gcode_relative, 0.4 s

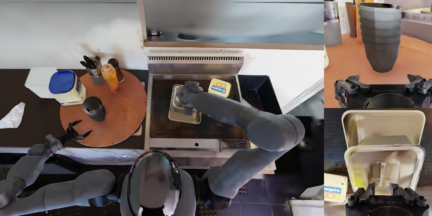R 499 -153 243, 49 -8 -87, 16 99 0, 31. L 372 473 72, 71 -59 -38, -64 -77 0, 101. Camera -24 -28 1182, 43 3 -90, 2 -100 -2

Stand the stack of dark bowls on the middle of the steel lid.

T1 G91 G1 X0.9 Y-0.7 Z2.2 A0.0 B-0.2 C0.0 S31.3
